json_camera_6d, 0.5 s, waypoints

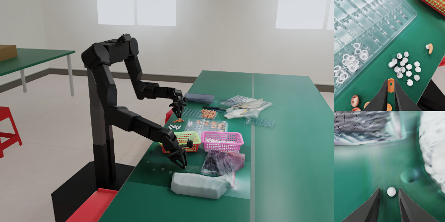R 87 273 1592, 51 86 10, -35 31 -89, 28. L 82 39 2109, 10 93 -35, -84 -11 -53, 10. Camera 815, 0 -94 -34
{"right": {"position": [0.087, 0.273, 1.592], "rotation": [0.790, -0.412, -0.454, -0.346, 0.311, -0.885], "gripper": 0.028}, "left": {"position": [0.082, 0.039, 2.109], "rotation": [0.536, -0.348, -0.769, -0.838, -0.111, -0.535], "gripper": 0.010}}

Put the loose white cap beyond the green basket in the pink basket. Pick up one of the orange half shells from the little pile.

{"right": {"position": [0.092, 0.275, 1.591], "rotation": [0.774, -0.434, -0.461, -0.347, 0.318, -0.882], "gripper": 0.030}, "left": {"position": [0.083, 0.037, 2.108], "rotation": [0.537, -0.347, -0.769, -0.837, -0.111, -0.536], "gripper": 0.005}}
